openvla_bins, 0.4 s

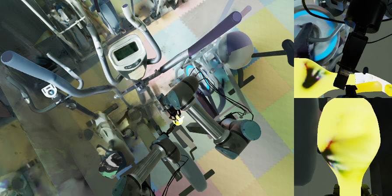R 321 215 1453, 64 75 18, 74 -66 13, 31. L 269 265 1428, 70 -70 15, -1 -22 -98, 0. Camera 2074, 0 -19 -98

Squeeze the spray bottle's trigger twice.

129 127 128 128 128 127 0 137 120 134 128 128 128 0
